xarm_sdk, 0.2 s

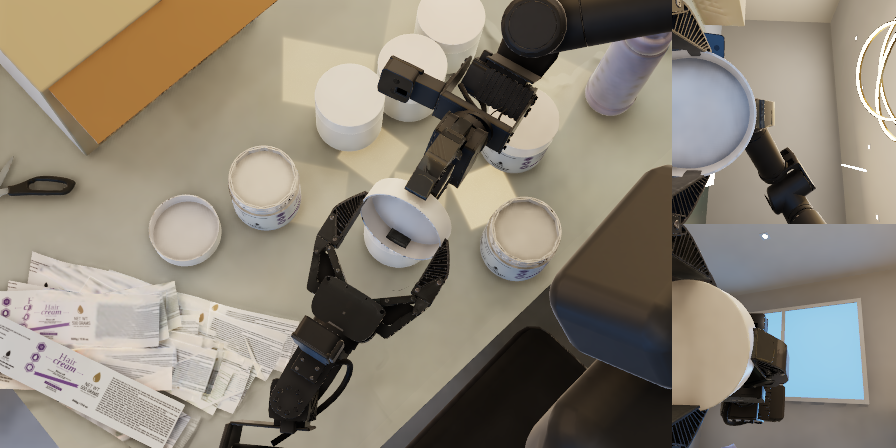R 296 16 303, -25 93 26, -7 25 -97, 100. L 303 -11 303, 25 -95 18, -97 -26 0, 98. Camera 119 271 1214, 24 -22 -95, -68 -74 0
right.set_servo_cartesian([296.2, 15.5, 302.9, -74.8, -0.1, 15.0])
right.set_gripper_position(787)
left.set_servo_cartesian([302.8, -10.9, 303.2, -1.1, -79.9, 105.9])
left.set_gripper_position(772)

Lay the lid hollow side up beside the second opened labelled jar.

right.set_gripper_position(468)
left.set_gripper_position(455)
